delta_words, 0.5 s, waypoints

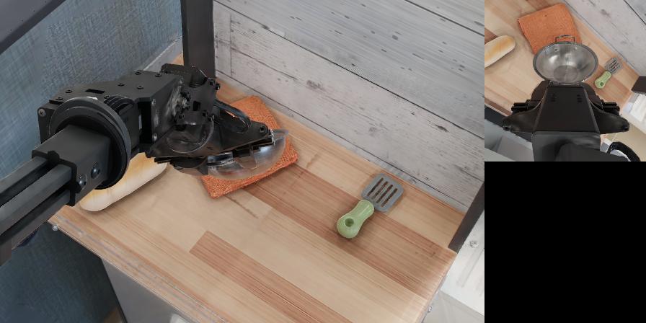R -16 490 329, 26 91 32, 96 -28 2, 37. Camera 627, 0 83 55, 100 0 0

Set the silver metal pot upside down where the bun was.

R right 27 up 18 near 23 tipnear 23 ccw 5 tipright 9 close 37
